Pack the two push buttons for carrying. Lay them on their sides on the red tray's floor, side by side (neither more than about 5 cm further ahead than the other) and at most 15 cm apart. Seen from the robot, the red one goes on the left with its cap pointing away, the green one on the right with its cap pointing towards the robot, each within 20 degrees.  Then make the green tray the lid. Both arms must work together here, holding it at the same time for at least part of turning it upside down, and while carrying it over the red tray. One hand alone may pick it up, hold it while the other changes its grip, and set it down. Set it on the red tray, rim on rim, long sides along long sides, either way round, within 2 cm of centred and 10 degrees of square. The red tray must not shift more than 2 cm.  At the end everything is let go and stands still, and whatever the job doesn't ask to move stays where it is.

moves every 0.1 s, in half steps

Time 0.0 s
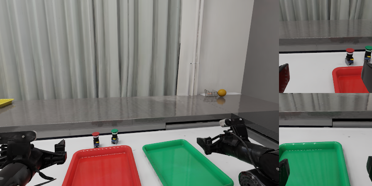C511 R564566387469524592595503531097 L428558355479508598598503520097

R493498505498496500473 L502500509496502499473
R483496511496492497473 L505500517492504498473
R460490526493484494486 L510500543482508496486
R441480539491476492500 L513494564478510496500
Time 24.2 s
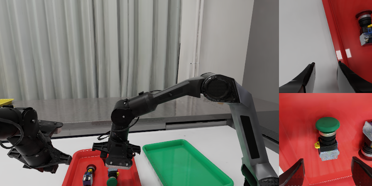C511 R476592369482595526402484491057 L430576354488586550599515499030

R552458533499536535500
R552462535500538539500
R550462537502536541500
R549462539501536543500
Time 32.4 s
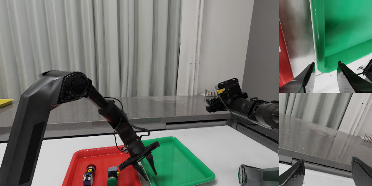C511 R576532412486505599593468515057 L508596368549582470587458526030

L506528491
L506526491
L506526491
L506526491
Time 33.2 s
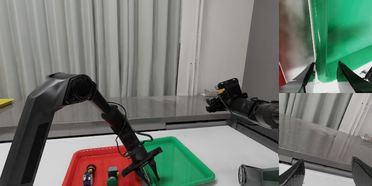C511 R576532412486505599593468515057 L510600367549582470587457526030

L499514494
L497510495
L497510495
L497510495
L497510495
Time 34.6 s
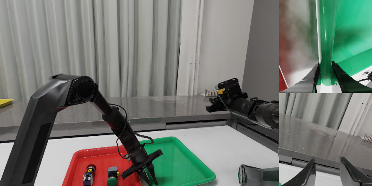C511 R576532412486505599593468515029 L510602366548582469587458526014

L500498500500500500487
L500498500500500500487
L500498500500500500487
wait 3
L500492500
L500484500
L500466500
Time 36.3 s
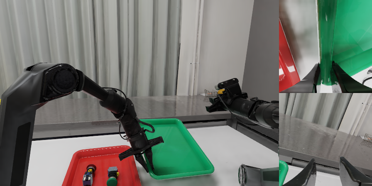C511 R576532412486505599593467515028 L507588369536592487593465508014

L493470564562504507490
L492472568564506505490
L491470572564506505490
L492468578565508503490
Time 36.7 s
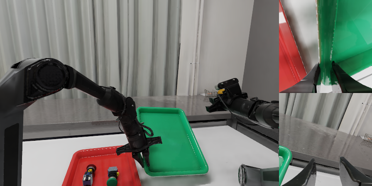C511 R576532412486505599593467515028 L504587373529595506596471497014

L491466582567508502490
R492508498498496500500 L490462586569512500490
R486516497496494499500 L492458588570514498490
R469538490492486498500 L494454591570518496490
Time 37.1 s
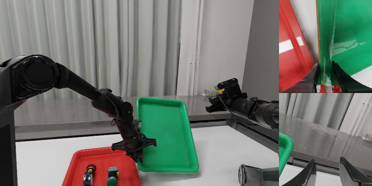C511 R575533412485506599593467516028 L497586380522593530597482483014

R456560485486478499500 L494448591571520494490
R445576478482472500500 L496446589567522491490
R440580473477468501500 L499442585561524490490
R450574475479472502500 L507442577554522487490
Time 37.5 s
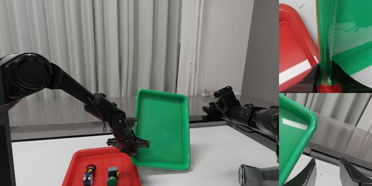C511 R566543409470514594589467533028 L492586388522585548596491472014

R450574473477474501500 L508438571554526487490
R451578469477474503500 L508436571554530487490
R455574470477476503500 L511436568552530486490
R452574464477474503500 L509434567550534486490
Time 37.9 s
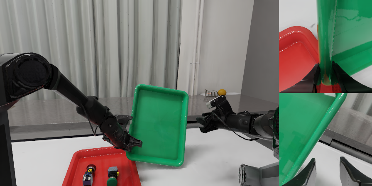C511 R558554404457525587582471549028 L486584395525577559593499462014

R451572459477474503500 L507430565548538485490
R453568460479476504500 L513432558542538484490
R452568455478474506500 L514434550537544481490
R447568452476470505500 L511438545534548483490
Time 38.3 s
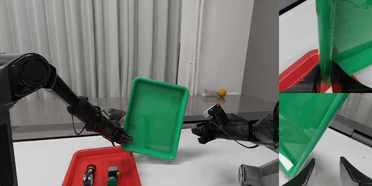C511 R552562399447533579576477561028 L481580404531567567587507452014

R452558455478472506500 L515446536528544483490
R448550455478470506500 L507444534524546483490
R448544455478468506500 L503440535522548482490
R455536460482474507500 L511442525518544481490
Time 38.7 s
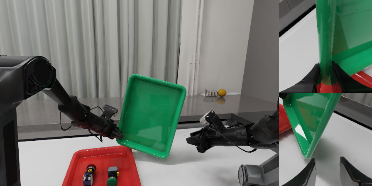C511 R543571393434540564564486575028 L474577411545560566576513437014

R455526468482472509500 L518450512514536482490
R454520476482470509500 L522456503510530484490
R457512481482472509500 L522458501508526481490
R464504488486476507500 L527460499506520481490
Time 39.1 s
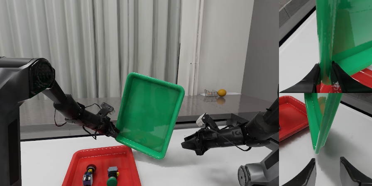C511 R537574390425544550553494585028 L472575413551558563569516429014

R469502492488480508500 L529462498504516480490
R471502494491482506500 L532462494504512480490
R473502494491484506500 L532462494504512480490
R477500493493488507500 L532462494504512480490
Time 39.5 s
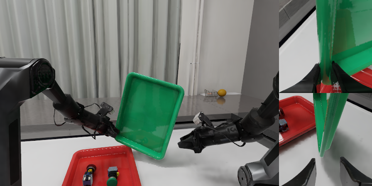C511 R534574391421545541546499589028 L472575413553558562568516428014

R479500494493490507500 L532462494504512480490
R478498496493490507500 L530466494504510482490
R482498496493492505500 L524474495501508486490
R487498495495494505500 L517480495502506490490
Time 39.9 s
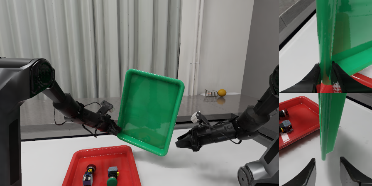C511 R531574391419545537542502591028 L475572413558554561566512426014

R491498492497496505500 L511486496502504492490
R492500490 L507492497
R492498490 L502496498
R492498490
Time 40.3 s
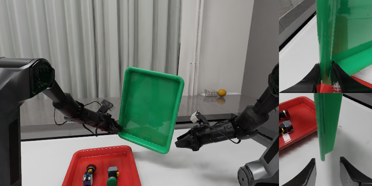C511 R531574391418545536542503591028 L476571413560553560566511425014

R494498491
R496500491
R497500493
R497502495
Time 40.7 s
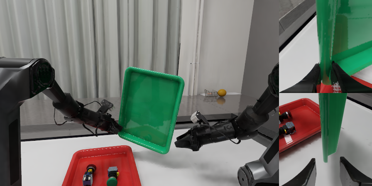C511 R530574391417544535541503591028 L476571413560552561566511425014

R498502498
hold
hold
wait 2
R496506501
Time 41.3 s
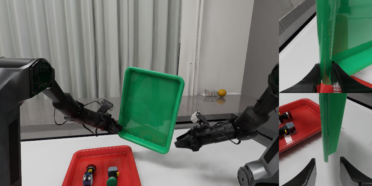C511 R530574390417544535541504591028 L476571413560552561566511425014

R491510502
R485518505502498498500
R482524509
R484522509503498496500
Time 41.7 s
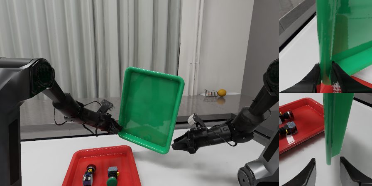C511 R527577390416543533539505592028 L476571413560552561566511425014

R486518509
R486514507
R486510507
R484508507504498499500
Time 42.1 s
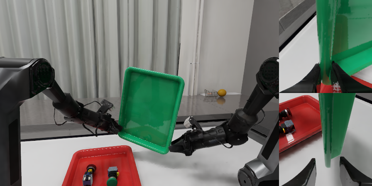C511 R525580392417544533539505592028 L476571413560552561566511425014

R489506506
R487504505
R485500505
R489498504
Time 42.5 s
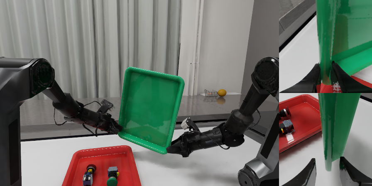C511 R523581392417544533540505592028 L476571413560552561566511425014

R493494503
R496492501504496499500
R498492502504496499500
R498492502504496499500
R498490502504496499500
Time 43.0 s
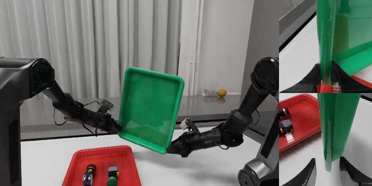C511 R523582393417545533540506592028 L476571413560552561566511425014

R498492502504496499500
R498492500
R498492500
R498494500
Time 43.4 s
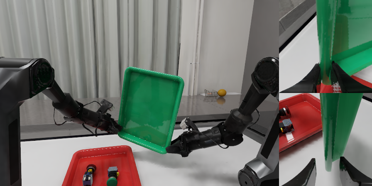C511 R523581393417545533539504592028 L475571413560552561566511426014

R498496500
hold
hold
R498498500502500502472
R498498500502500502472
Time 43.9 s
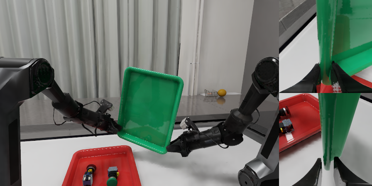C511 R523581393417545533539504592011 L475571413559552561566512426014

R498498500502498502486
R498498500500498502494 L507500497
R498498500500500502494 L507500497
R498498500500498502494 L505500497
L505500497
L505500497
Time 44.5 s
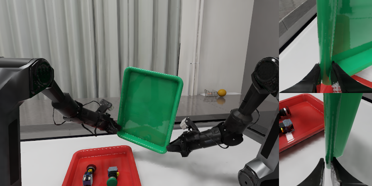C511 R522581393417545533538504592007 L474571413559552562567512426014

L505502497
L505502497
L505502497
L504500499
L504500499
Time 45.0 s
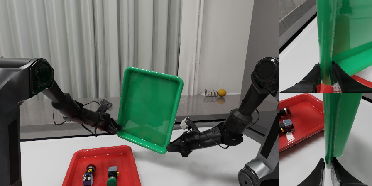C511 R523581393417545533538504592007 L474571413559552562567511426014

L504500499
L504500499
L502500498
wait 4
R500494510506500499494 L503492507504500499490
R500488520512500500494 L503482515510500500490
R500474547525500499494 L503460533523500499490
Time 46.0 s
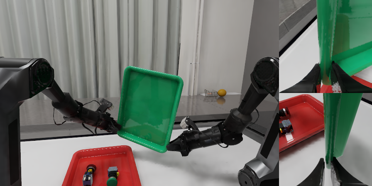C511 R523580394417544533538501593007 L474569415559551563567513427014

R502464568535500497494 L502442549533500497490
R503470556529500498494 L502454541529502498490
R504466562533500497494 L503448546531502496490
R505458573540500496494 L501438553538502496490
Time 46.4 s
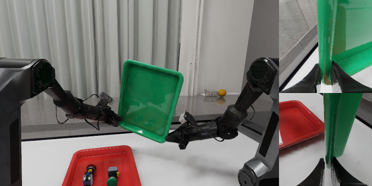C511 R523575404417539540537486592007 L474561422559539571568524431014

R506444589548500496494 L500420561546502495490
R507436593552500494494 L499410563550502494490
R507430593552502494494 L498406561552500496490
R507426593552502494494 L496404558552500496490
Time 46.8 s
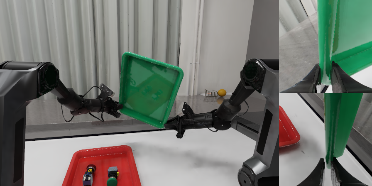C511 R524565418417529548536462585007 L475548432559518579569539439014

R506420591552502494494 L495402556552500496490
R504416591552502494494 L493400556552500496490
R502410588554502495494 L491396551552500496490
R503404586554500495494 L490394547554500497490
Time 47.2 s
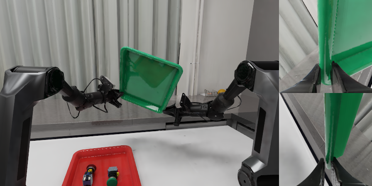C511 R524555431417519553534443575007 L475537441559499581570551450014

R501398584554502495494 L489392543554500497490
R500392580554502495494 L488390538554500497490
R499388575554502497494 L487388534554498497490
R500384571554502497494 L488386530554498497490
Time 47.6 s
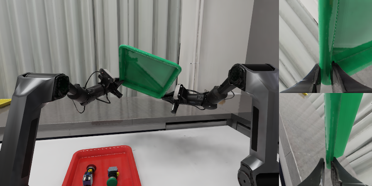C511 R524539447417505555531422555007 L474520450558474577571562467014

R498378567554502497494 L488384526554498497490
R497372563554504497494 L485382523554498497490
R497372555552504496494 L484384517552498496490
R496372548550504496494 L483386513550496496490
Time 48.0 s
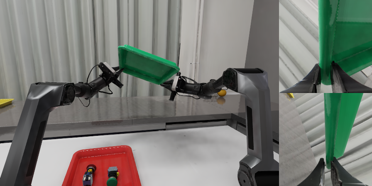C511 R524524459416492554529410532007 L473506457558453567573567485014

R497392534539504498494 L485408505540496496490
R498412520529504498494 L486426499529496496490
R499438506516506499494 L487450493517498497490
R498452498510506502494 L489462492511498498490
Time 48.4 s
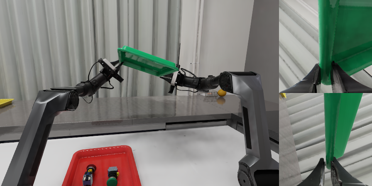C511 R524516463415486551527406520007 L473499459557444560574567494014

R497460493506506501494 L490468490506498499490
R498462491505506503494 L490468490506498499490
R498462491505506503494 L488468489504496499490
R498462491504508503494 L490468490
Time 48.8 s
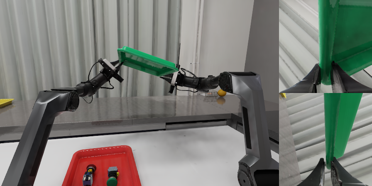C511 R524516463415486551527406519007 L473499459557443560574567494014

R498464491504506503494 L490470490
R499470494504506503494 L491476492
R500482500502506502494 L492486498
R503494505 L495498503
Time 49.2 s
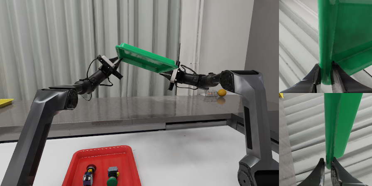C511 R523511461415484551527405516007 L472494457556441558574567496014

R505500507 L496504507
R505502507 L498506508
R507502507 L499506506
R507502506 L501504504
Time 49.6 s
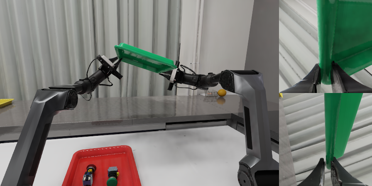C511 R522512461416484552528405516007 L472495457556442559574567496014

R507502506 L502504502
R507500504 L502504502
R505500503
R505500503
R505500503
R505500503
R505500503
R504500503
hold
L500502500502502500518
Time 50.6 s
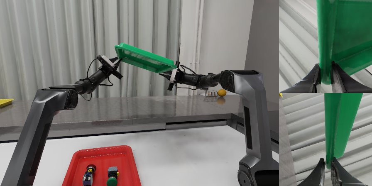C511 R522512462416484552528405516007 L472495457555442560574567496014

L500502500502502500518
L500502500502500500514
L489502502
R499498496495496503494 L485502503
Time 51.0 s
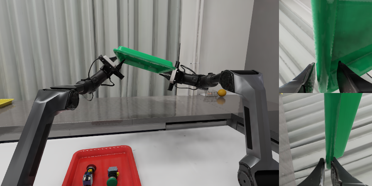C511 R523512462417485553527405515007 L474495457556442558574567496030

R499498496495496503494 L487502503
R499496496 L491502504
R499496496 L489504502
R498496498 L489504502
